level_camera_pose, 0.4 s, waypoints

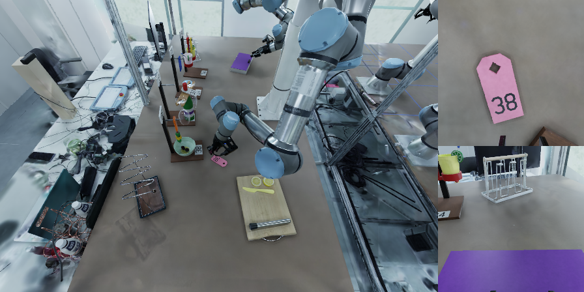R 322 878 1686, -81 52 29, 33 0 94, 54. L -12 914 633, -27 96 9, -75 -15 -64, 38. Camera 996, 2 80 59, 100 -2 0
R581719671419552529533500594054 L497729408473596509425485436038

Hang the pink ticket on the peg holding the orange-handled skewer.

L502730407484598513441501419038
